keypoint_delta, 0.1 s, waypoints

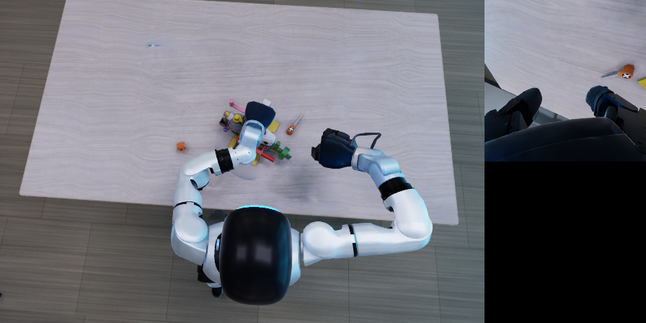R 265 807 239, 31 79 52, -92 39 -4, 48, tips -20 60 129, -19 118 127, -51 51 54. L 58 863 302, -3 100 -8, 52 9 85, 11, tips 0 74 124, 2 91 129, 43 43 56. Camera 996, 0 97 23, 100 0 0

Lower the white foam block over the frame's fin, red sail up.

R500500500505497502494503501t500501500i500500500m500500500 L501495502493499490504500509t500499500i500502501m500500500
